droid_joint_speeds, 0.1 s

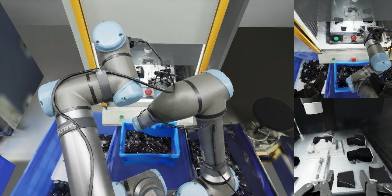R joints -61 -120 -121 33 64 19, 700 -60 45, 91 -3 -41, -7 -99 -8, 54. L joints -68 -56 -104 -84 80 20, 381 104 345, 48 -3 -88, -3 -100 2, 87. Camera -139 20 844, 64 0 -77, 0 -100 1

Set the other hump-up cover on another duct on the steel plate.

[-0.03, -0.04, 0.06, -0.01, 0.03, -0.02, 0.39, 0.00, 0.00, 0.00, 0.00, 0.00, 0.00, 0.01]
